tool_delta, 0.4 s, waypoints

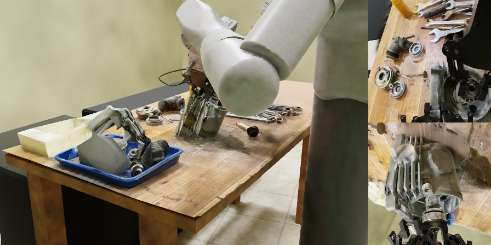R 101 227 1069, -60 73 -33, 74 34 -58, 19. L 39 232 1061, 0 65 76, 85 40 -35, 17. Camera 373, 0 30 96, 100 0 0

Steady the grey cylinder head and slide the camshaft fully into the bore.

R514499521500500500481 L500500500500500500483
